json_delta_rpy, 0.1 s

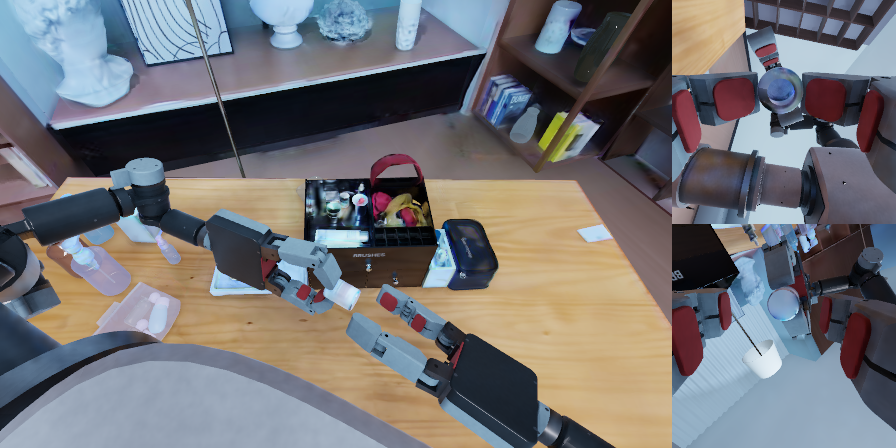R 296 85 275, 17 99 0, -83 15 53, 97. L 297 138 282, 4 -100 -3, 14 -2 99, 5. Base. Head 27 52. Camera 73 36 790, 55 28 -79, 45 -90 -1

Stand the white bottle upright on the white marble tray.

{"right": {"position": {"x": -1.7, "y": -1.0, "z": 7.9}, "rotation": {"roll": 0.5, "pitch": -0.7, "yaw": 0.2}, "grip": 1.00}, "left": {"position": {"x": 0.9, "y": 3.2, "z": 6.4}, "grip": 0.00}}
